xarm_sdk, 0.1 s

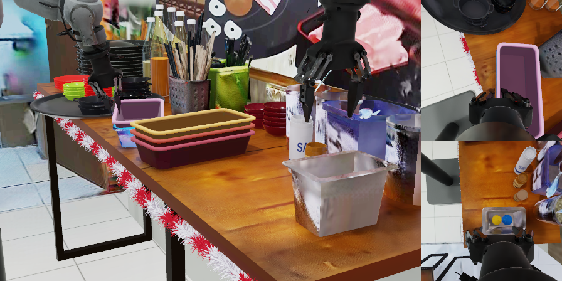R 529 -444 194, 0 9 -100, 100 -5 0, 84. L 397 277 70, 27 17 -95, 92 -34 20, 20. Camera -29 -1101 392, 44 85 -27, 89 -46 0
right.set_servo_cartesian([528.6, -443.7, 194.3, 180.0, -4.9, 87.4])
right.set_gripper_position(802)
left.set_servo_cartesian([397.2, 277.4, 70.4, 167.9, -14.6, 72.5])
left.set_gripper_position(186)

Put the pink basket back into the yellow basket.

right.set_servo_cartesian([528.7, -443.6, 194.4, 179.9, -5.0, 87.3])
right.set_gripper_position(808)
left.set_servo_cartesian([399.2, 278.4, 69.7, 167.9, -14.6, 72.5])
left.set_gripper_position(0)
